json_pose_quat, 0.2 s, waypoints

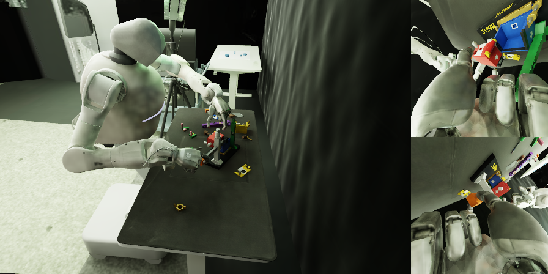R 387 -201 115, 35 54 -76, -85 52 -1, 17, tips -48 -82 193, -47 -107 193, -28 -80 96, -7 -84 89, 10 -90 78. L 446 51 156, -17 -51 -84, 92 -39 6, 75, tips -53 52 198, -52 139 198, -25 77 97, -6 79 93, 13 85 83. Camera 473 -1095 816, -6 84 -53, 100 7 0
{"right": {"position": [0.387, -0.201, 0.115], "rotation": [0.303, -0.460, 0.819, 0.162], "gripper": 0.017, "thumb": [-0.048, -0.082, 0.193], "index": [-0.047, -0.107, 0.193], "middle": [-0.028, -0.080, 0.096], "ring": [-0.007, -0.084, 0.089], "little": [0.010, -0.090, 0.078]}, "left": {"position": [0.446, 0.051, 0.156], "rotation": [0.178, 0.805, 0.522, -0.219], "gripper": 0.075, "thumb": [-0.053, 0.052, 0.198], "index": [-0.052, 0.139, 0.198], "middle": [-0.025, 0.077, 0.097], "ring": [-0.006, 0.079, 0.093], "little": [0.013, 0.085, 0.083]}}

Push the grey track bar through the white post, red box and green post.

{"right": {"rotation": [0.303, -0.460, 0.818, 0.163], "gripper": 0.000, "thumb": [-0.049, -0.082, 0.193]}, "left": {"position": [0.442, 0.123, 0.156], "rotation": [0.235, 0.727, 0.569, -0.304], "gripper": 0.078}}
